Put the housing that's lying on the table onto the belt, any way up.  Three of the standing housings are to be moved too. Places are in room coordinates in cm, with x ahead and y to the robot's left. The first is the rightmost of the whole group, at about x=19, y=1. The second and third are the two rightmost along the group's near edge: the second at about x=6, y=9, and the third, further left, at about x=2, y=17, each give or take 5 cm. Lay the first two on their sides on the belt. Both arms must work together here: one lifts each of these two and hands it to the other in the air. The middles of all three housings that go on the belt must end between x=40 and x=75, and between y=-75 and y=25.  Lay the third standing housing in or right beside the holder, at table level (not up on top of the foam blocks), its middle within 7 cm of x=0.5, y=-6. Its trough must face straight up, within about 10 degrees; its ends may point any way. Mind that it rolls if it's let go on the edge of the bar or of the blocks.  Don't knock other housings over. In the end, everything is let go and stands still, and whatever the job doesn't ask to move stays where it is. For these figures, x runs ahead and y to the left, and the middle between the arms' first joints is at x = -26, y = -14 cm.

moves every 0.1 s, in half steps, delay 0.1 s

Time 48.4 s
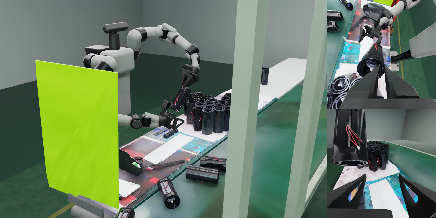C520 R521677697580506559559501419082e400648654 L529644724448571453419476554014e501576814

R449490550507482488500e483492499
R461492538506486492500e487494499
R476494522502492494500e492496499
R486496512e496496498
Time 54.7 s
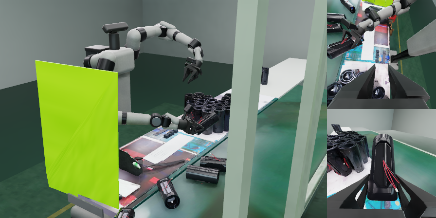C520 R558685669591531528530496405063e428650658 L534635728448571453419476554031e499574815

R580526369493546527490e599480523
R566520393497542529490e595474526
R550524417500538530490e590468529
R536522445503532529490e583464530
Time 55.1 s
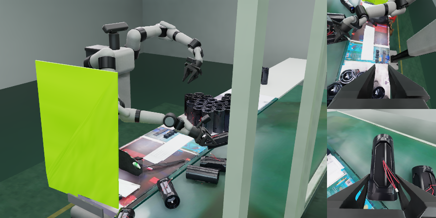C520 R570694646586552499500497400063e446647663 L534635728448571453419476554031e499574815

R525522471506526526490e572464530
R514520486507520525490e560464527
R508516501506516522490e549468523
R503508503504510517490e536474517
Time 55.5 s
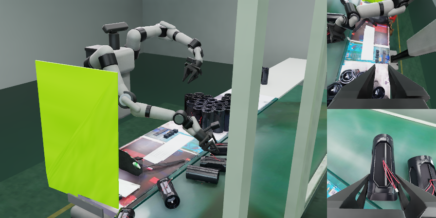C520 R572701642574567489485500401063e458641668 L534635728448571453419476554031e499574815

R503500503502506510490e521482511
R502494496500504504490e511490505
R501492492
R499494491
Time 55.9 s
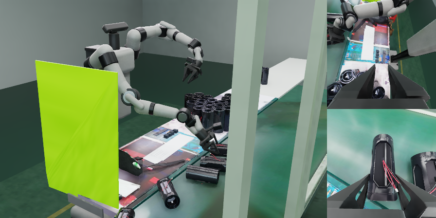C520 R573702644571569488483500401063e461639670 L534635728448571453419476554031e499574815

R499494491
R499494491
R498494490
R499494491
R499496491
R499496491
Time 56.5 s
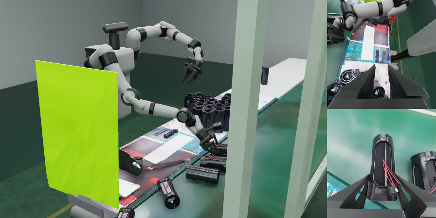C520 R573701643571570488483500401063e461639670 L534635728448571453419476554031e499574815

R498498495
R500498496
R498498495
R499498497 L502508505501500498500e500500500
R498498495 L506528518508502490500e497498501
R500498496 L511556535518502482500e492496503
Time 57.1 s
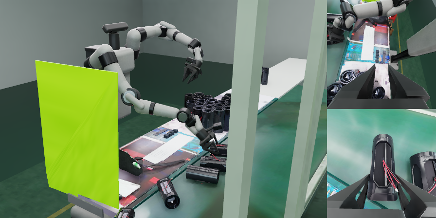C520 R573702643571570488483500402063e461639670 L534639731449575457419476554031e498573815

R500498496 L516574550525504471500e488494504
R500498496 L520582560529506462500e482494506
R500496496 L521582569528510458500e479492509
R500496496 L524576577528514458500e477492508
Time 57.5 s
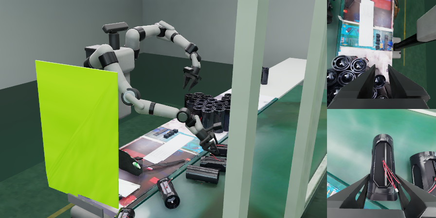C520 R573702643570570488483500402063e461639670 L537657745468592477418485555031e495572816

R499496497 L526568578527518457500e476494510
R499498497 L524554568524520458500e477494508
R500496496 L519542558520522463500e479494509
R500496496 L517532548516520468500e482496508
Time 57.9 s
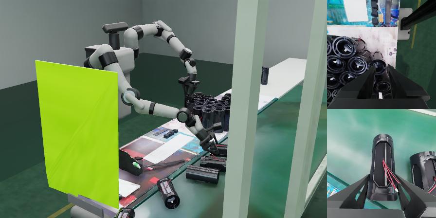C520 R573702643570570488483500402063e461639670 L540668758488599495422494563031e492572818

R500496496 L516518530508516475500e485496505
R499496497 L509510515504510484500e490498502
R500496496 L507502503501506492500e497500501
R500496496 L508498497
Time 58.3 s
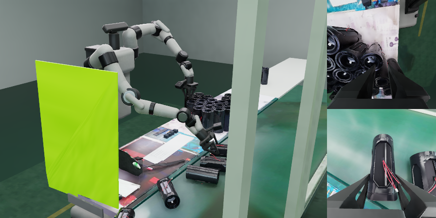C520 R572702643570570488483500402063e461639670 L541671763499600501427499569031e490571818

R500496496 L506496496
R500496496 L504496495
R500496496 L503498497
R500496496 L503498497
R501496498 L503498497
R503494499 L503498497
L504498495
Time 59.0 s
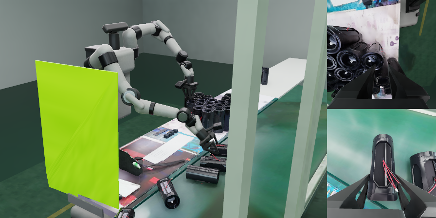C520 R573701643570570488483500402063e461639670 L541671763499600500427499569031e490571819

L503500497
hold
hold
L503498497
L503498497
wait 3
R500508500 L502504501500506500500
R500518500 L502508501500512500500
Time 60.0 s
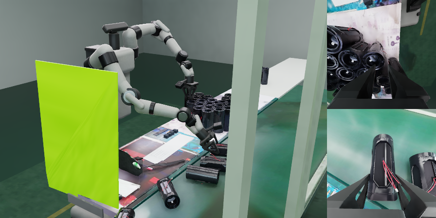C520 R573701642570570487482500402063e462638670 L542670762500600500430501571031e490571818

R498524499 L505520504501520498500
R500524506 L504528506501526498500
R501512507 L500524506502520501500
R503508508 L498526506501506503500
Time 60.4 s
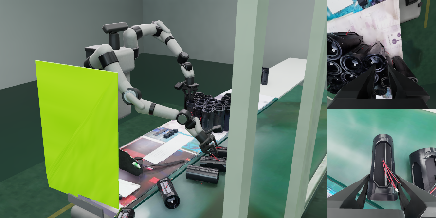C520 R572705642570570487482499402063e463638670 L543673762502600499440502580031e492572818

R503508508 L498530504
R503510508 L498536506
R501508507502498501521 L497524507502500501469
R502504505502498501521 L500512506502500501469
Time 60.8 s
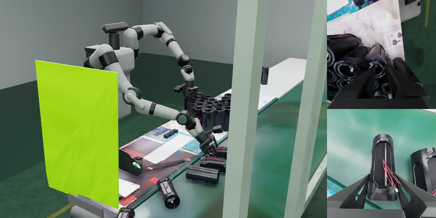C520 R572705642570570487482500402064e463638671 L542678762501600499441501581018e494573817

R502502505500498500519 L500504504502498501483
R497512507 L501502503502498501485
R491518507 L501502503502498501485
R491518505 L501502503502500501485
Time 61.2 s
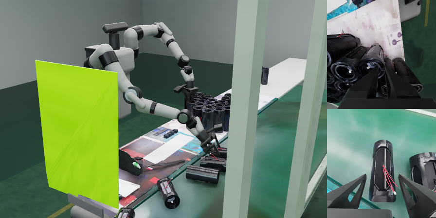C520 R574702642571569487483500402082e461639669 L542678763501600499441501581016e493573817

R491518507 L500504504
R476500510 L495480502
R460482512 L492456499
R439468507 L485428489499490508490
R424468501500502506500 L487410479495480511490
R432480502501502507500 L491426475493474517490
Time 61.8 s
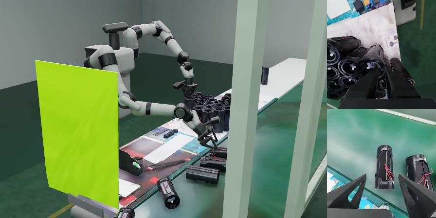C520 R567691644572568487483500401082e453643665 L539668760496600498436498577016e490571818

R448492505 L494450474492468520490
R458496508e464532503 L492466477492466525490
R460492507e466536508 L490468476494466526490
R460492507 L491466475494468526490
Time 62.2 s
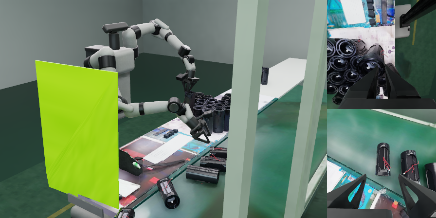C520 R559685645572569487482500402082e444647661 L538659755482598489421492561016e489570818

R461490510 L490466472492468525490
R460488503 L491466475492468525490
R462488504e478532517 L489466474492468525490
R463490506e481536525 L490464472492468525490
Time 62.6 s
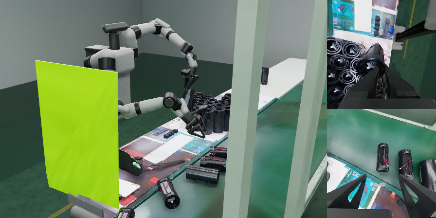C520 R553678645571569486482499402082e440651662 L536652749469593478412481543016e490569817

R464492513 L490464472491468527490
R468488519 L490462472492468525490
R468482510 L490462472492468525490
R465484505e488524519 L491462470492468525490
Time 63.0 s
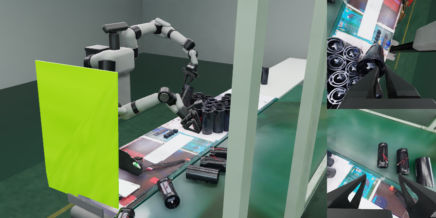C520 R548672647572569487483500402082e437655665 L533646744460584464409467524016e491569817

R463488506e488526523 L493462469492468525490
R467488512 L495462470490468524490
R472484516 L495462470490468524490
R476490510 L497470477493474517490
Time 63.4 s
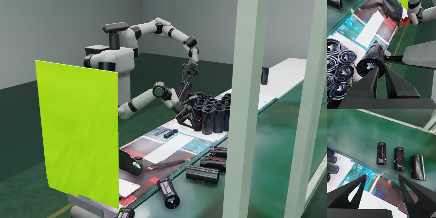C520 R541665647571569486482499402082e436658667 L531638737456574449413451504016e492568816

R481498509 L498476484495482513490
R488508508 L499486491497490507490
R493512506 L502490496
R496514505 L503494499
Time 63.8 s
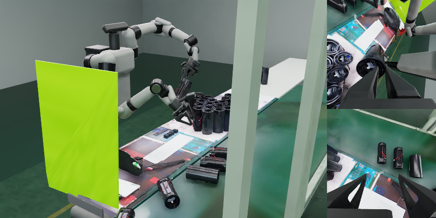C520 R539664648571569487482499402082e435658667 L531637736456571445415447500016e492568816

R496514505 L501494498
R496514505 L501494498
R496514505 L501494498
R496514505 L501494498
R496514505 L501496498
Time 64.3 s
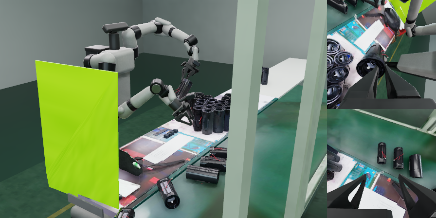C520 R539665648571569487482499402082e435659667 L531636736456571445415447500016e492568816

R497512503
R499506502
R500504500
R500504500
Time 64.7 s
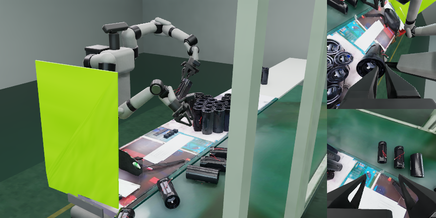C520 R539665648571570487482500402082e435659667 L531636736456571445415447500016e492568816

R500504500
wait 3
R501502503501498498500e496500498
R507504509500496496500e493500497
R514506519501492492500e487502495
R521510528503488488500e483502493
R524512536504484484500e477502493
R524516542505480483500e472502490
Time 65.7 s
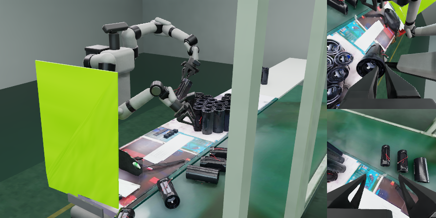C520 R543665653578563494490503401082e432659666 L531636736456571445415447500016e492568816

R522518550504478480500e468502489
R521520559504476480500e465500490
R516520567505472478500e463500489
R509518573505468476500e462498488
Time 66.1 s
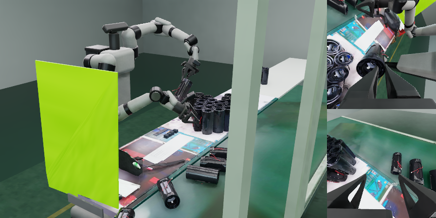C520 R548666665587549510508507401082e426659664 L531636736456571445415447500016e492568816

R498518579505466476500e458498487
R488520586507464477500e458496487
R476518590507462477500e458494487
R465518589507462479500e457492489
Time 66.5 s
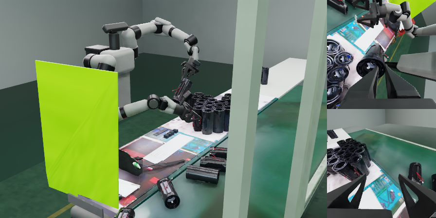C520 R548667683589531535534509406082e419659662 L531636736456571445415447500016e492568816

R454518589507462479500e459492489
R446516588507462479500e461490490
R438516581506462481500e463490491
R434512575505464483500e465488490
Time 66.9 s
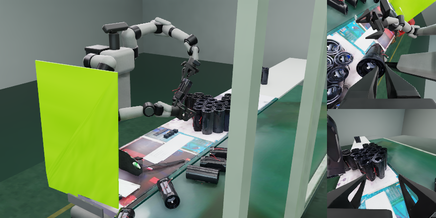C520 R538668700580514558558506419082e412657660 L531636736456571445415447500016e492568816

R433510568505468483500e467488491
R434510559504472484500e471488492
R439510548503476488500e474490494
R447510539504480491500e478492495
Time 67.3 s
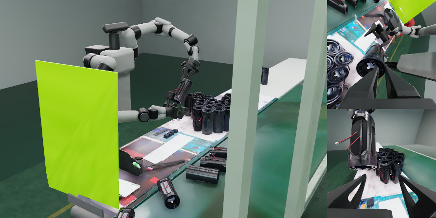C520 R527668712568503573573502431082e406655659 L531636736456571445415447500016e492568816

R457506530503484493500e484494496
R473508519502490496500e490496498
R485508509e494498498
R491506505
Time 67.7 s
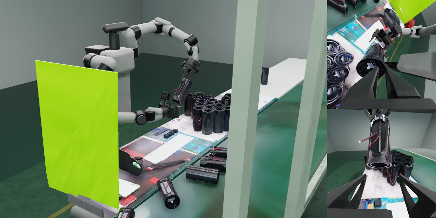C520 R522668715564499577577500436082e404654659 L531636736456571445415447500016e492568816

R491506505
R493506506
R493506506
R493504506
R493504506
R493504506
R493506506
R493506506
R495504502
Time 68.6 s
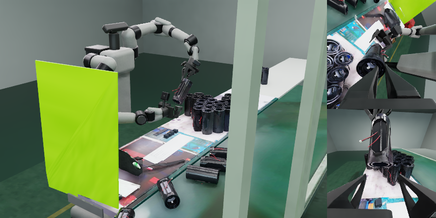C520 R521668716563499577577500437082e404654659 L531636736456571445415447500016e492568816

R495504502
R495504502
R497504503
R497504503
R497502503
R497502503
R497502503
R497502503
R497502503
R497502503
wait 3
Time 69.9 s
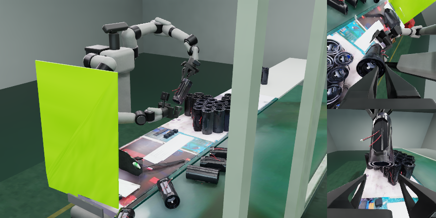C520 R521668716563499578578500437082e404654659 L531636736456571445415447500016e492568816

hold
R504494506499504497500
R510486513496508494500
R519468523498514490500
R524448531499516487500
R526444532499510491500
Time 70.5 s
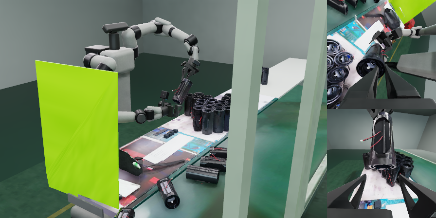C520 R523665720569498573573494431082e405655660 L531636736456571445415447500016e492568816

R525448528500504496500
R525454519
R522454515
R513472510501502498460
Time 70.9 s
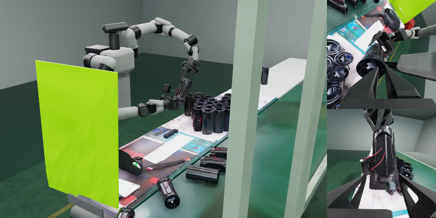C520 R527658725569498572572493431082e408657661 L531636736456571445415447500016e492568816

R507482503501502498460
R504492500500502500460e507494494
R502492501500500500460
R502492501500500500460
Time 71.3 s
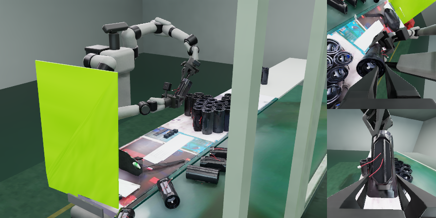C520 R527657725570498571571493430063e409657661 L531636736456571445415447499016e492568816

R502492501500500500460
R503492503
R503492503
R501492503
R501492503
R501492503
R501492503
R501492503
R501492503
R501494503
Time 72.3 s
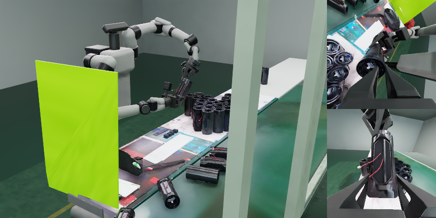C520 R527657725570498571571493430063e410656661 L531636736456571445415447499016e492568816

R501494503
R501494503
R501492503 L500500500500500500517
R501494503 L500500500500500500517
R501494503 L500500500500500500515
R503490497
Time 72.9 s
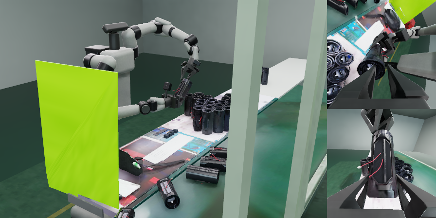C520 R527657725570499572572494430063e410656661 L531636736457571444415448499031e492568816

R503490497
R503490497
R503490497
R503490497 L503488508
R503492497 L511476515
R501494498 L523456529
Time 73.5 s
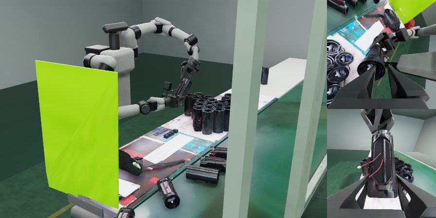C520 R527657726570498572572494430063e410656661 L532634736456571445415447500031e491567816

R501496498 L530442538
R501498498 L526450532501500498540
L519464523500500500540
L507484514501500503540
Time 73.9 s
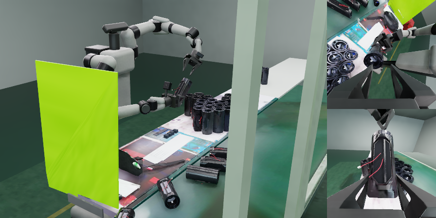C520 R527656726570498572572493431063e410656661 L537624742457571444415448500064e489566817

L503496508502498501526
L499500502500500500514
L499500502500500500505
hold
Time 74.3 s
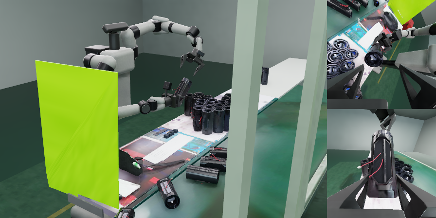C520 R527656726570498572572493430063e410655660 L537624743456571444415447500089e489566817

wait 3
R496512500496498505490e500496496
R481548505483494515490e498480480
R457594504467488532490e493456460
R432632491453484545490e490434446
R414644462444486552490e487422443
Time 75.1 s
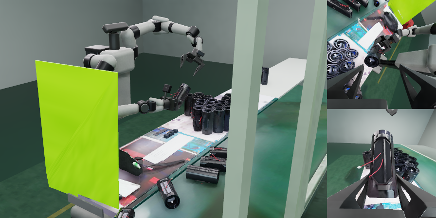C520 R521671726564523574576495436063e409649655 L537624743457571444415447499089e489566817

R401638435442488552490e484416446
R399616419448492548490e482418454
R413588418457496541490e483430467
R442550441470498525490e489454480
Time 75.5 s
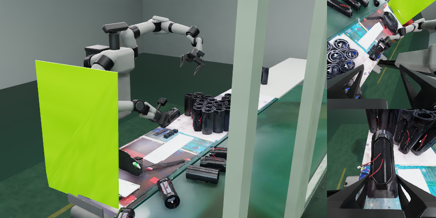C520 R502696711545566560580500440063e406636647 L537624743457571444415447499089e489566817

R474516474487498510490e495478491
R488502497
R493502501
R493504501
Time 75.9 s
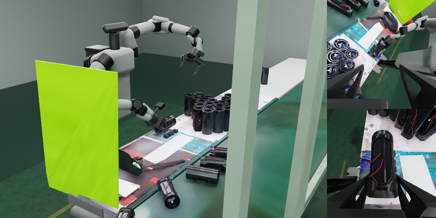C520 R500697708543570557580499440063e405632645 L537624743457571444415447499089e489566817

R493504501
R493504501
R493504501
R493504501
R494502500
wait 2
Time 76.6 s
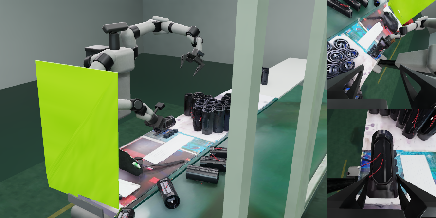C520 R499698709542571557581500441063e405632645 L537624743457571444415447499089e489566817

hold
R497504501
R499508502501500503490
R500512500503502503490
R499514497
R499516497
R501514498504502502490e510494498
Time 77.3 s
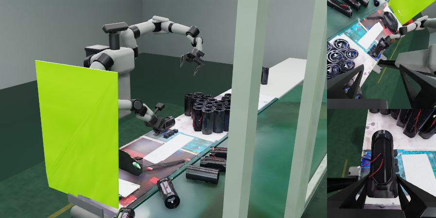C520 R499699709541571558581502441063e406632645 L537624743457571444415447499089e489566817

R503514499e512494498
R503510497
R508508497
R507508499
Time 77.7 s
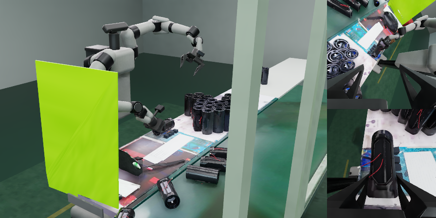C520 R498701709540570559581503441063e406632645 L537624743457571444415447499089e489566817

R505512498500502500490
R503510497
R503510497
R503512499
